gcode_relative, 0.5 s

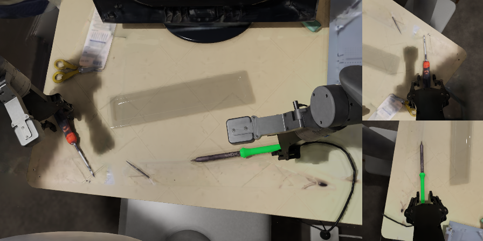R 272 -234 51, -7 34 -94, 98 21 0, 34. L 320 263 34, -27 -19 -94, -56 83 -1, 43. Camera 147 -195 844, 21 20 -96, 4 -98 -19

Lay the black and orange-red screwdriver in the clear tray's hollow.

T2 G91 G1 X1.7 Y-0.1 Z-3.3 A-0.1 B0.0 C0.0 S0.0
